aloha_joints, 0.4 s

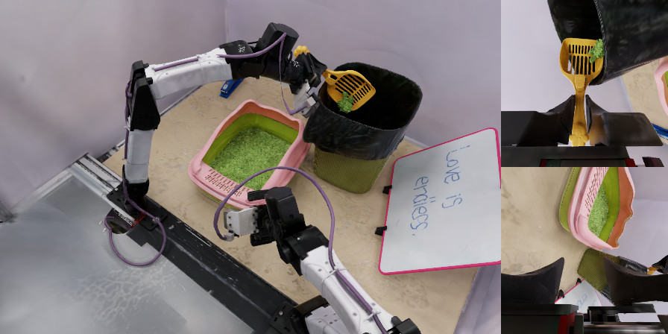R joints 63 48 31 -20 3 -78, 170 -70 152, 41 69 -60, 45 42 79, 79. L joints -35 107 112 -31 3 101, 480 7 342, 70 -55 -45, -26 40 -88, 22. Camera -272 -337 938, 50 39 -78, 61 -79 0
[-0.611, 1.869, 1.960, -0.545, 0.050, 1.759, 0.24, 1.103, 0.833, 0.549, -0.343, 0.046, -1.370, 0.88]

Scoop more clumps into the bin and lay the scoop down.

[-0.606, 1.903, 2.098, -0.586, 0.070, 1.345, 0.00, 1.097, 0.657, 0.507, -0.465, 0.239, -1.018, 0.88]
